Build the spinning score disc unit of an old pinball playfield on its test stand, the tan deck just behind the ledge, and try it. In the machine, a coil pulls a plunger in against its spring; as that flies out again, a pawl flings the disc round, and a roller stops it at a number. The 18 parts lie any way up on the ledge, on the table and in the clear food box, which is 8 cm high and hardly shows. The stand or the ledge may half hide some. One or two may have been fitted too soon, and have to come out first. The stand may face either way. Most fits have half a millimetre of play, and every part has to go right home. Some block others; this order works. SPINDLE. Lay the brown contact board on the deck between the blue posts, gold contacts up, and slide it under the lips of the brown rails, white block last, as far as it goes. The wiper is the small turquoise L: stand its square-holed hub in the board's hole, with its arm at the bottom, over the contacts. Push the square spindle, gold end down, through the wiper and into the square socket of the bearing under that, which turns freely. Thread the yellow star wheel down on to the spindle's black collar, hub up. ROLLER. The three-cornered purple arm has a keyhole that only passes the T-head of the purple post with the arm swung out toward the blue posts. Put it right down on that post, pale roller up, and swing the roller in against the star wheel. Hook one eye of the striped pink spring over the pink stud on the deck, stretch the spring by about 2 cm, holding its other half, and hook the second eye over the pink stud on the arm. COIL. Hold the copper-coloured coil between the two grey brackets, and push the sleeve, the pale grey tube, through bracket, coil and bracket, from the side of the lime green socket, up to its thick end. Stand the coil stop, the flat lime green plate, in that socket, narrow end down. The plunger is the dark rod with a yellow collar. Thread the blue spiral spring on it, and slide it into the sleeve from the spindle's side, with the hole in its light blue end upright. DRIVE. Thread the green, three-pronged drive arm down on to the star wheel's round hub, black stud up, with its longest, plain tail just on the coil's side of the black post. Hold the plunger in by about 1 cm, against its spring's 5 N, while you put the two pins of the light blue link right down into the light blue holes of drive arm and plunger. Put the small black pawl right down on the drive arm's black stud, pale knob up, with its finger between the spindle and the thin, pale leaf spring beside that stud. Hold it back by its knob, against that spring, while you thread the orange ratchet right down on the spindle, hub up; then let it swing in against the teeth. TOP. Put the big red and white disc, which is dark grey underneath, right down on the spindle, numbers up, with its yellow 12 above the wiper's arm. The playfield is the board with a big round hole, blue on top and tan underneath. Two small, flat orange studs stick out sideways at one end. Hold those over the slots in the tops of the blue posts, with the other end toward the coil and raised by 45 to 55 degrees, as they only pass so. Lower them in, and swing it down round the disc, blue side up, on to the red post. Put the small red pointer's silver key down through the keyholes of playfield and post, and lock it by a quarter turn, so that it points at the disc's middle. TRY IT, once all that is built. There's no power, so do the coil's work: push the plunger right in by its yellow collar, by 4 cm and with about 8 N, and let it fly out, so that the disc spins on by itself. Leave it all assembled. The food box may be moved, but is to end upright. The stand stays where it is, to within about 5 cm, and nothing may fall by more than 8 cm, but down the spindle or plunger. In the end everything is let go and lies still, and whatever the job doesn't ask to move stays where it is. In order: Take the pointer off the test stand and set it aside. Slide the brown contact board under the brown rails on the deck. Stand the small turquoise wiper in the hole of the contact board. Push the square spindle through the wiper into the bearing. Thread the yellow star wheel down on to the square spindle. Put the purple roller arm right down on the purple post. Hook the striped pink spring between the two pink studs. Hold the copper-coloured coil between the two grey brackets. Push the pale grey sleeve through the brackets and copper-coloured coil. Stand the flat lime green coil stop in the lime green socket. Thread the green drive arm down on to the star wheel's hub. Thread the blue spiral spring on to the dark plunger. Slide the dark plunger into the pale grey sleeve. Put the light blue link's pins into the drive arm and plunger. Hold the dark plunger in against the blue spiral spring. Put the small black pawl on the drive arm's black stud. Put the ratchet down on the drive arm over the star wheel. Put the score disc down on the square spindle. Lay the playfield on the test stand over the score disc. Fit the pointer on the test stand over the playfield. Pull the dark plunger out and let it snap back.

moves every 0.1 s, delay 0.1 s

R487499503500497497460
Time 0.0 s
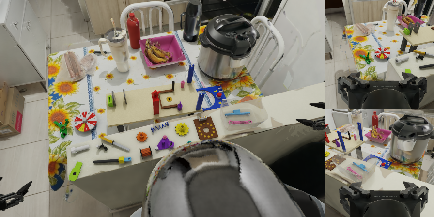C558 R638683361445559559574502568102e645651236 L383684300512561578599498486102e421646165

R473498506499493494460
R455496509498488491460e510478511
R447495511498486490460e513473516
R441496511498484490467
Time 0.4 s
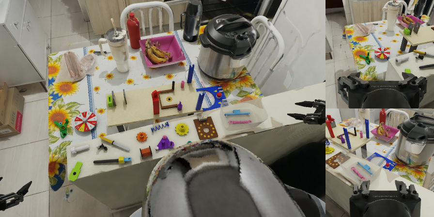C558 R626682364444564553566496575057e647648239 L383684300512561578599498486102e421646165

R442496511498484490478
R442496511498484490491
R442495511498483491500e512477539
R443495511498483491500e511476545
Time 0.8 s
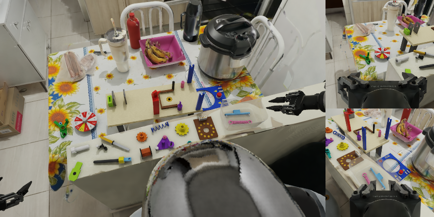C558 R601680368444574537545490589030e652639254 L383684300512561578599498486102e421646165

R443497511498483492500
R443496511499483492500
R444496511498483493500
R443495511498482494500
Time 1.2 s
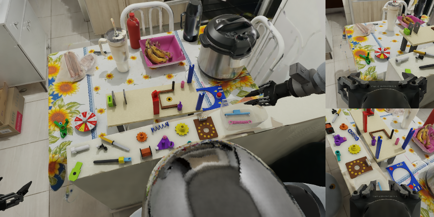C558 R581678372445580524524488596030e654633272 L383684300512561578599498486102e421646165

R445496512498483494500
R445496512498483494500
R445496512498483495500
R445495513498482496500
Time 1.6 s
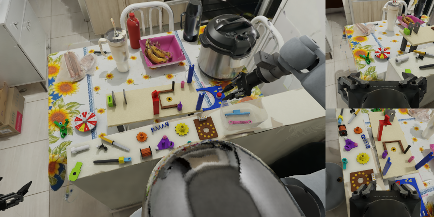C558 R555676376449585507496490599030e647626300 L383684300512561578599498486102e421646165

R446495513497482496500
R446496513497483496500
R446496513498483497500e456474555
R446497513497482498500e451472551
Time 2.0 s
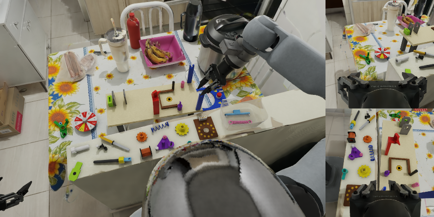C558 R536674379452588493473494596030e634619321 L383684300512561578599498486102e421646165

R448495515497483498500
R447495516497483499500
R446495515497483500500
R453497513497486500500e440481530
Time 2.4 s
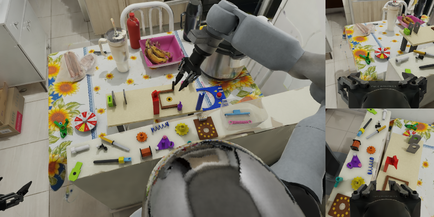C558 R514672383458588477449498586030e612611339 L383684300512561578599498486102e421646165

R460497511497489500500e446480521
R477498511499493499500
R484498508500495500500
R493499505
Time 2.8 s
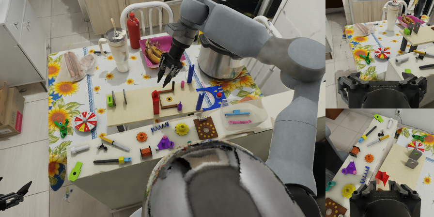C558 R499671386462587468436500577030e593606347 L383684300512561578599498486102e421646165

R497500502
R500499501
hold
hold
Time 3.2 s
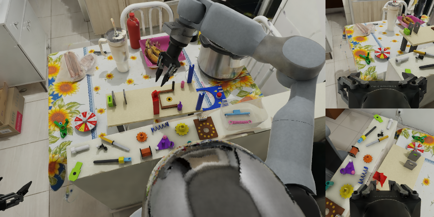C558 R498671387462587468436500577030e590606348 L383684300512561578599498486102e421646165

R494513495
R488526491499500499500
R490528488
R493521491e494494500
R495514495e495489499
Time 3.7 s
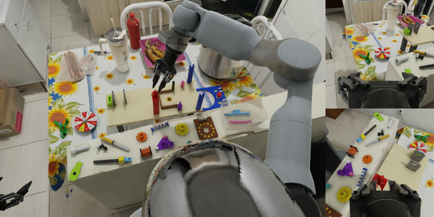C558 R494679384462586467436501577030e589607349 L383684300512561578599498486102e421646165

R497513496
R497509497500499500487
R498505497500499500487
R499503498500500500474e497493499
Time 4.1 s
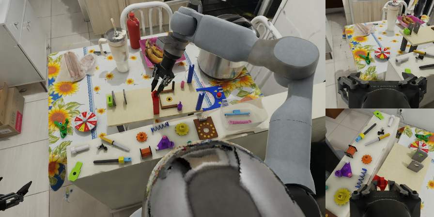C558 R493682383463587467436501576023e588606349 L383684300512561578599498486102e421646165

R499502499500500500480e498493499
R501501500500500499489
R500501500500500500491
R501501500500500500491
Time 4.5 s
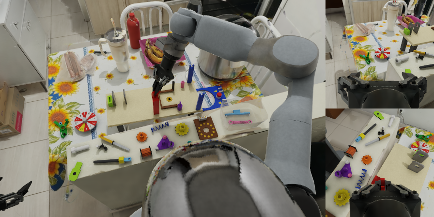C558 R493683382463587467436502576010e589604348 L383684300512561578599498486102e421646165

R500501500500500500491
R500501500500508500491
R500501501500516500491
R500501501500519501491
R500501500501519501491
R500501500501519500491e522494489
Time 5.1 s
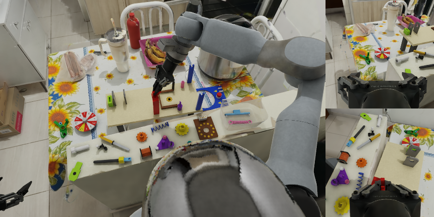C558 R493683383455586477457501590010e596603345 L383684300512561578599498486102e421646165

R500501500500519500491e519493489
R500501500500519501491
R500501500501519501491
R500501500501518500491
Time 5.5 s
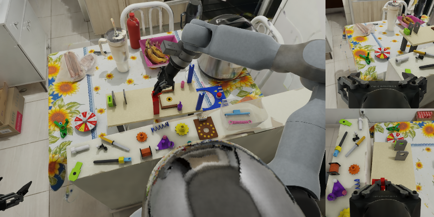C558 R493683383450586491484501599010e604601341 L383684300512561578599498486102e421646165

R500501500501518500491e510490490
R500501500500518500491e508485490
R501501500501518500491
R501501500501519500491
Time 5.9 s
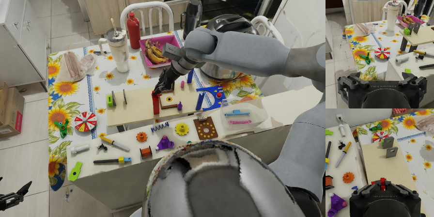C558 R493683384449586504512502599010e607597338 L383684300512561578599498486102e421646165

R501501500501518499491e494470489
R501501500501517499491e492475491
R501500500501518499491
R501500500501518499491
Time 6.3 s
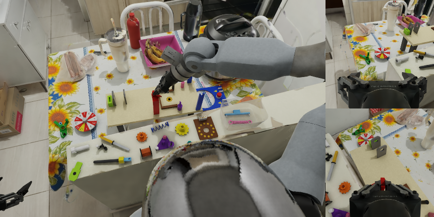C558 R493683384452586519539502592010e606588334 L383684300512561578599498486102e421646165

R500501500501518499491e486478494
R500500500500518500491e480470492
R501501500501518499491
R501500501501518499491
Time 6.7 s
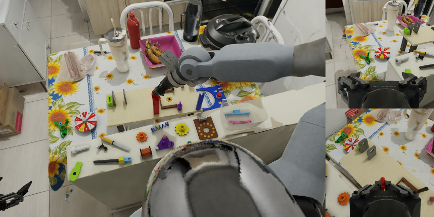C558 R493683384459586531563502578010e601581332 L383684300512561578599498486102e421646165

R501500500501518499491
R500496500500512500491e484484495
R500491500500505499491e490485493
R500487500
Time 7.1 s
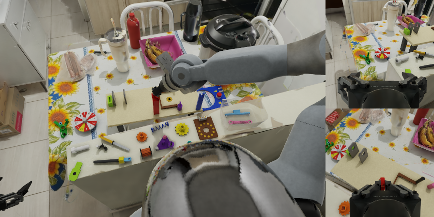C558 R494682384465586537575501566010e596577331 L383684300512561578599498486102e421646165

R500487500
R500487500
R500487500
R500486500
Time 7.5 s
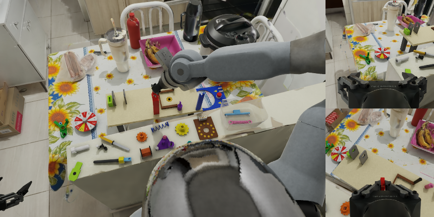C558 R494678384466586538575501566010e596574329 L383684300512561578599498486102e421646165

R500485501
R500490502
R500495502e498495496
Re498496497
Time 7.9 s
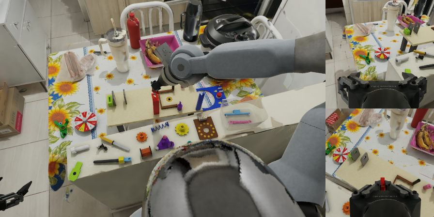C558 R494674384466586537575501566010e596572327 L383684300512561578599498486102e421646165

hold
hold
hold
R512494500504496497491
R525489499507492493491
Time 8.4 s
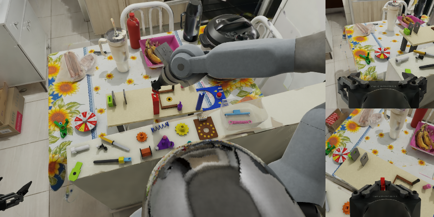C558 R495673385467586539574498567010e599571324 L383684300512561578599498486102e421646165

R543489494509488489491
R553491493511485486491e528487464
R558495491511485485491e527486460
R560497492511485483491
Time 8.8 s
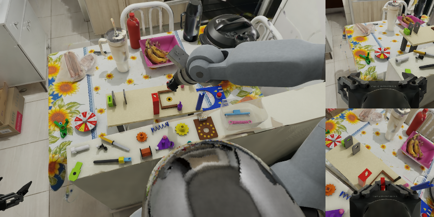C558 R511669384472584546559477577010e607569316 L383684300512561578599498486102e421646165

R560501491510485483491
R558502490509486483491e520491457
R559503490508486482491e515489455
R560503492508486482491
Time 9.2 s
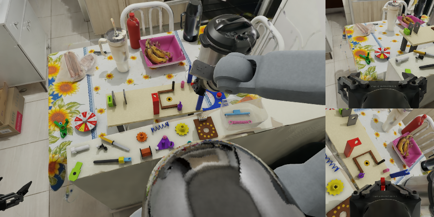C558 R538668383483581556528450582010e618566298 L383684300512561578599498486102e421646165

R559506491508487482491
R557507490507487482491e501488457
R557509490506487481491e487479458
R562509492506488479491
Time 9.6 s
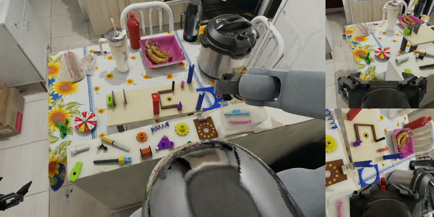C558 R561669382492577564496436577010e621562283 L383684300512561578599498486102e421646165

R560512490505488479491
R559513490505488479491
R559515491504489479491e479484488
R559517490503490479491e478486499
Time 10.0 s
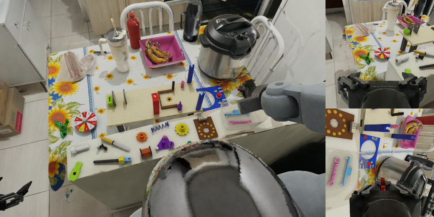C558 R584673381502571570462435566010e615556274 L383684300512561578599498486102e421646165

R559520491502490478491
R557524490502490478491
R557526490501490477491
R557528490500491477491
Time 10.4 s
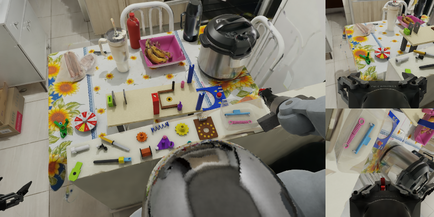C558 R604679380510565575436446555010e610554279 L383684300512561578599498486102e421646165

R555531492501492477491
R553535492500492477491
R547543491499492477491
R544545493499492476491
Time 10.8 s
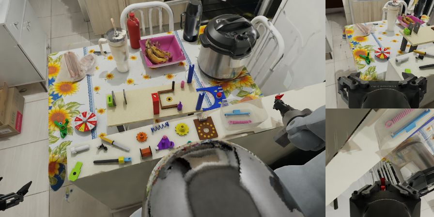C558 R624691378520559579415470544010e612560294 L383684300512561578599498486102e421646165

R536541501503493478491e606596441
R532543504504493477491e582596465
R522538505504495481491e556580483
R513531504502497486491e535560494
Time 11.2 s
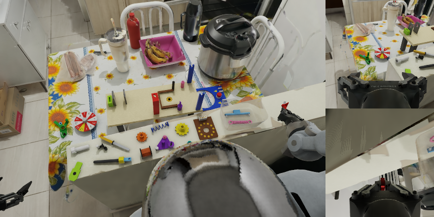C558 R636705377528551581406496534010e639582284 L383684300512561578599498486102e421646165

R504517501501500496491
R501504501
hold
hold
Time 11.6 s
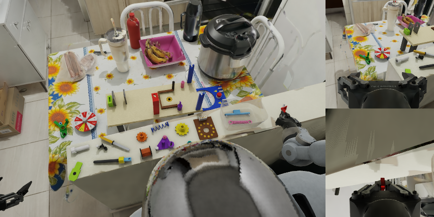C558 R638709377530550582406499535010e646594283 L383684300512561578599498486102e421646165

hold
R499507500
R499515500
R501517498
R501513498e508517491
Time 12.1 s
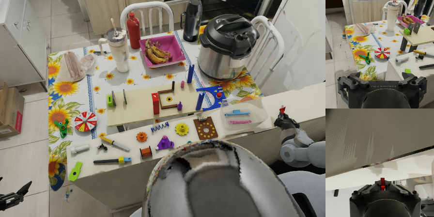C558 R637712377529549582406499534010e647597283 L383684300512561578599498486102e421646165

R501507499e507514487
R500505500
R500502501500500501520
R500502500499500501520
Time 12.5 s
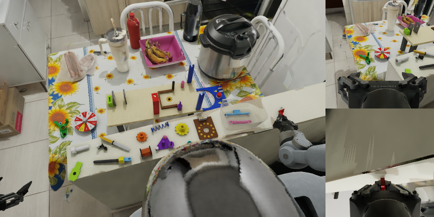C558 R637715377529549582406498534010e649602281 L383684300512561578599498486102e421646165

R501500500499500500518
R501499500500500499506
hold
hold
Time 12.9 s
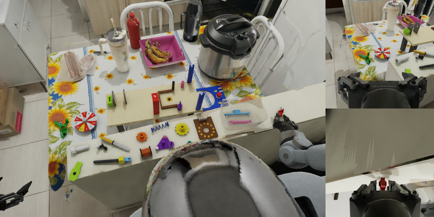C558 R638715377529550582406499534029e649602281 L383684300512561578599498486102e421646165

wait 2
R498497494
R496494489
R492488478e497486486
R489484469e495482478
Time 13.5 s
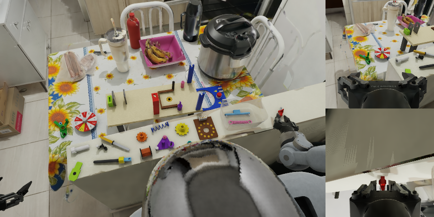C558 R637713374529549582406499534029e648599279 L383684300512561578599498486102e421646165

R488479479495497498500
R490478493491493495500
R487470503488488491500
R482466502485486489500e477459474
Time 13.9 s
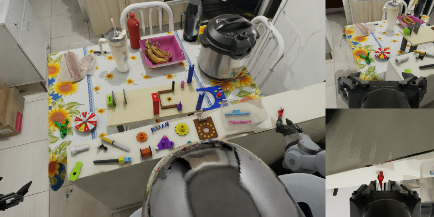C558 R633706367526556579404507527029e644589272 L383684300512561578599498486102e421646165

R475465504485484489500e475462476
R470468505485483490500
R467473506485482491500
R466476506486481491500
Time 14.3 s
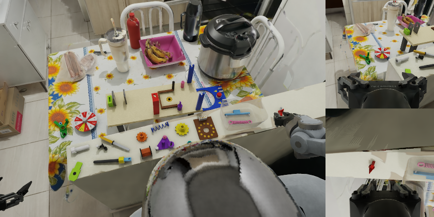C558 R621694368518571568404527497029e634573264 L383684300512561578599498486102e421646165

R465480505486480491500
R464483505486480492500e480479509
R465485506487480493500e482481514
R466488506487479492500
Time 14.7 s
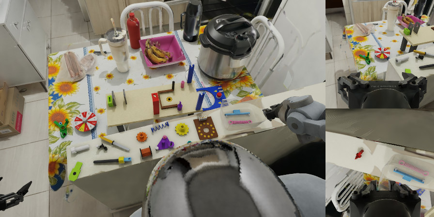C558 R605688368508583556413533464029e628566266 L383684300512561578599498486102e421646165

R465491506488479493500
R463493507489478495500
R463495507489478496500e476482529
R464497507489478496500e469479533
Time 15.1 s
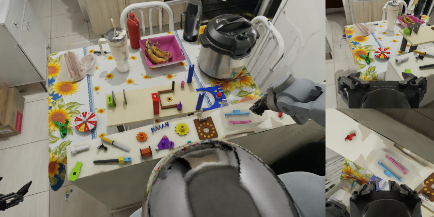C558 R591686369500590544429531437029e623562273 L383684300512561578599498486102e421646165

R465500507490477496500
R464502506490477497500
R464504506491477499500e479495535
R463506507491476500500e479497537
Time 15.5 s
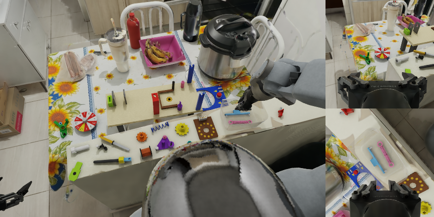C558 R574687370490596526459520411029e612557288 L383684300512561578599498486102e421646165

R466510506491476501500
R465513507492477502500
R467517507493477503500
R468521506493476503500
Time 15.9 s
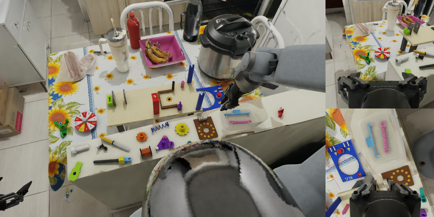C558 R559692371481598509492508401029e606560303 L383684300512561578599498486102e421646165

R477522504494480503500
R483521504496483504500
R491516503497489503500
R495512502498493502500
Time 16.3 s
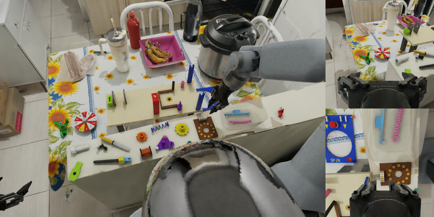C558 R552699371476597498515502401029e603564314 L383684300512561578599498486102e421646165

R498506501499497501500
R500502500
hold
hold
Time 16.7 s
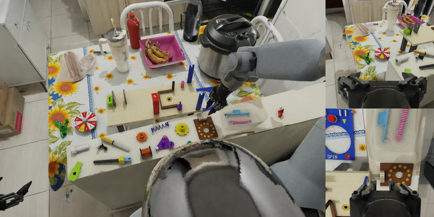C558 R551701372475597496520501402029e602568319 L383684300512561578599498486102e421646165

R496514499
R492528498
R493529496
R495521496
R497515498
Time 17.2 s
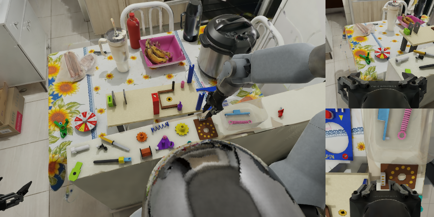C558 R548710371475597496519501402029e601571323 L383684300512561578599498486102e421646165

R498514499
R499510499500499499490
R499506500500499499490
R500502501501500500474
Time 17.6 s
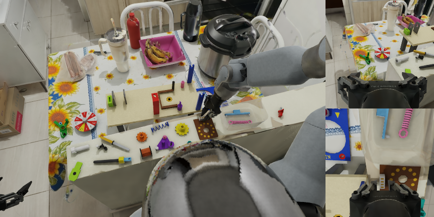C558 R547714371475597495520500402021e600573326 L383684300512561578599498486102e421646165

R500500501501500500479
R501500500500500500488
R501500500500500500488
R501500500500500500488
R501495500
R501489500
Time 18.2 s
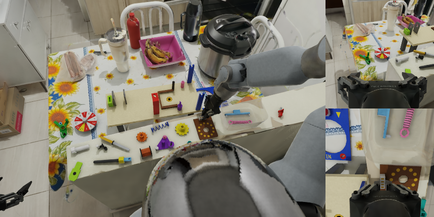C558 R547714371475597496520501402013e600572325 L383684300512561578599498486102e421646165

R500474500
R500462500
R500473502
R500491502
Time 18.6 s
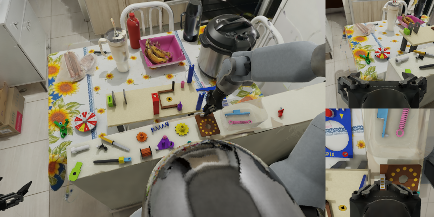C558 R547704371475597496520501402013e601568320 L383684300512561578599498486102e421646165

hold
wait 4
R500495499506503499490
R500490500512506499490
R498477499517510500490
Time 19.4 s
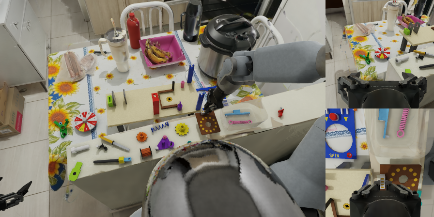C558 R548702372476597506516510402013e603565314 L383684300512561578599498486102e421646165

R499469500520513501490
R498461499520515503490
R498459499519516504490
R497455502518517505490
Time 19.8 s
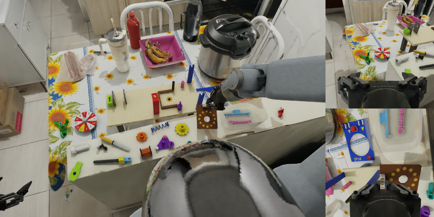C558 R548687374478590538492537408013e610559297 L383684300512561578599498486102e421646165

R497452502517518506490
R496447506517518508490
R495445509516517509490
R495443515514517510490
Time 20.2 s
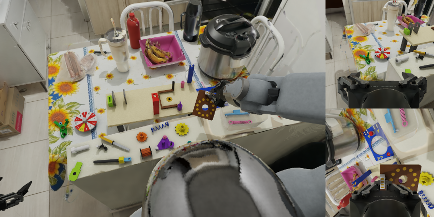C558 R548668377483576562463554424013e615557283 L383684300512561578599498486102e421646165

R495442519512517511490e492491475
R494451531509517512490e484489494
R493458543508517513490
R494495544503516513490
